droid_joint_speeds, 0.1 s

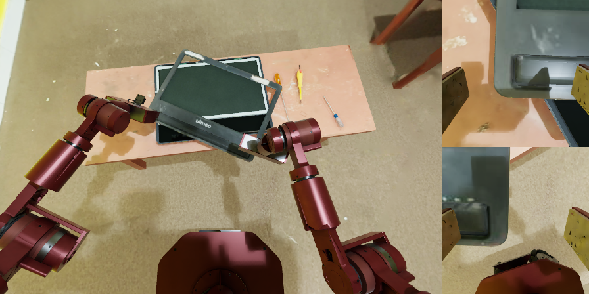R joints 159 -110 -92 -56 -21 80 34, 578 -138 92, 14 -5 -99, -37 -93 -1, 74. L joints 12 95 -58 -47 -13 58 -6, 740 269 98, 39 -15 -91, -36 -93 0, 74. Base. Head 0 74. Camera 397 0 817, 27 -1 -96, -1 -100 1

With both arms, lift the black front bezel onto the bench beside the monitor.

[0.00, 0.00, 0.00, 0.00, 0.00, 0.00, 0.00, 0.00, 0.00, 0.00, 0.00, 0.00, 0.00, 0.00, 0.00, 0.00, 0.049, 0.005, -0.02, 0.00, 0.00]
